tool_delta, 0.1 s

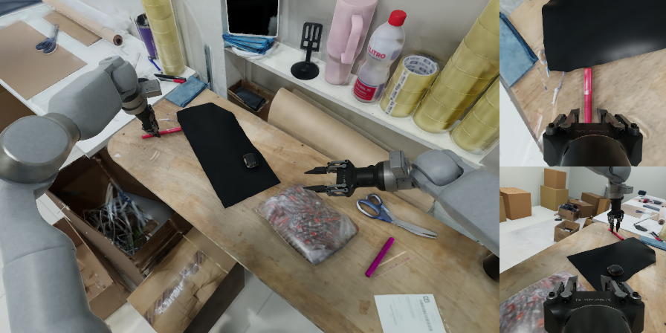R 154 673 417, -87 45 22, 15 -18 97, 40. L -319 785 685, 7 97 24, 28 21 -94, 32. Camera 805, 0 82 57, 100 0 0

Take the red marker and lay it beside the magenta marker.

R500500500500500500499 L500500505500500500502
